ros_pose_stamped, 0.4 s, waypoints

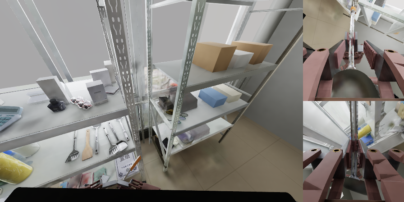R 201 148 195, 27 96 -4, -53 11 -84, 11. L 185 175 217, 39 -85 -36, 52 -12 85, 35. Base. Camera 58 -1 811, 79 1 -61, 1 -100 0
right_pose: {position: {x: 0.2008, y: 0.1476, z: 0.1954}, orientation: {x: -0.657, y: 0.294, z: 0.104, w: 0.686}}
right_gripper: {position: 0.0109}
left_pose: {position: {x: 0.1854, y: 0.1752, z: 0.2172}, orientation: {x: 0.749, y: 0.345, z: 0.001, w: 0.566}}
left_gripper: {position: 0.0350}
base: {forward: 0.0000, left: 0.0000, turn_left: 0.000}

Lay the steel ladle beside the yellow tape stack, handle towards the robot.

right_pose: {position: {x: 0.2035, y: 0.1471, z: 0.1969}, orientation: {x: -0.593, y: 0.405, z: 0.219, w: 0.660}}
right_gripper: {position: 0.0000}
left_pose: {position: {x: 0.1880, y: 0.1836, z: 0.2164}, orientation: {x: 0.750, y: 0.345, z: 0.002, w: 0.565}}
left_gripper: {position: 0.0363}
